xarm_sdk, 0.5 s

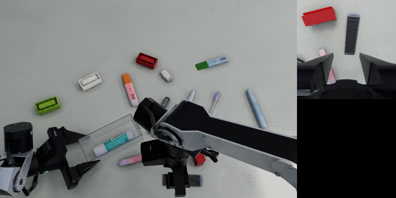R 200 -87 66, -5 0 -100, -100 1 5, 54. L 276 122 24, 34 -78 -52, 92 40 0, 72. Camera 31 -16 719, 49 -3 -87, -7 -100 0
right.set_servo_cartesian([199.9, -87.1, 65.6, 176.9, 0.2, -90.7])
right.set_gripper_position(524)
left.set_servo_cartesian([275.7, 122.0, 23.9, 179.7, 58.5, 113.5])
left.set_gripper_position(694)

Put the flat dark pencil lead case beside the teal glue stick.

right.set_servo_cartesian([182.6, -115.4, 40.2, 179.3, -0.3, -95.5])
right.set_gripper_position(526)
left.set_servo_cartesian([275.8, 122.2, 23.9, 179.7, 58.5, 113.4])
left.set_gripper_position(607)
